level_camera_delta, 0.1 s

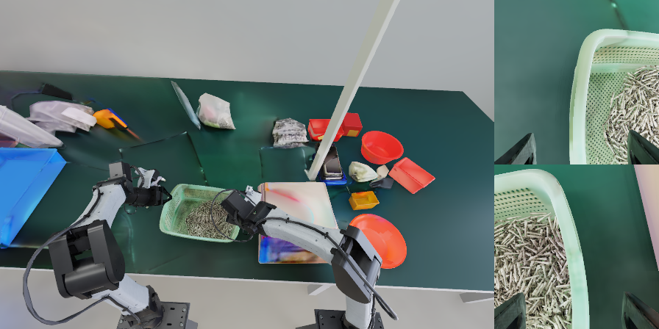R -1 754 363, -14 85 51, 94 27 -19, 66. L -307 746 427, 38 83 42, 92 -37 -10, 64. Camera 865, 2 78 63, 100 -3 0

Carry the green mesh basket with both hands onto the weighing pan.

R494530499498498498493 L508526495499499500501
